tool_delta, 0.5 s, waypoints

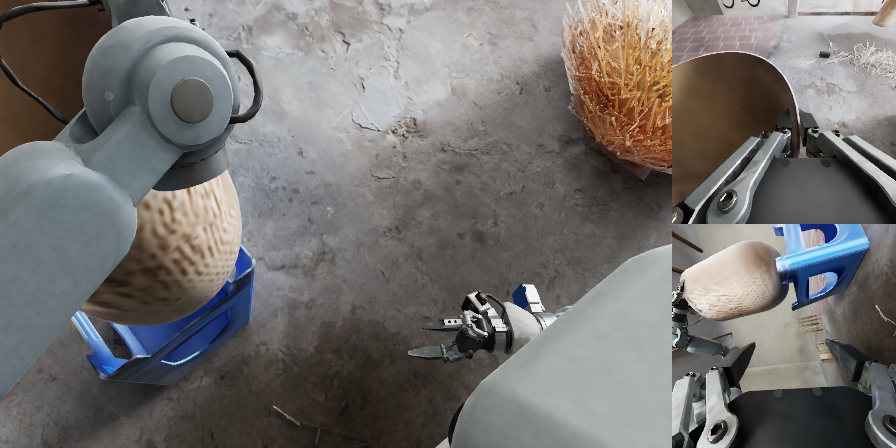R 133 929 247, -99 -14 -9, -12 97 -20, 95. L -195 466 457, -29 60 74, 93 1 36, 10. Camera 1201, 0 90 45, 100 0 0

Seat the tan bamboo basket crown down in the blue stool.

R500500500500500500501 L477503533508499512490
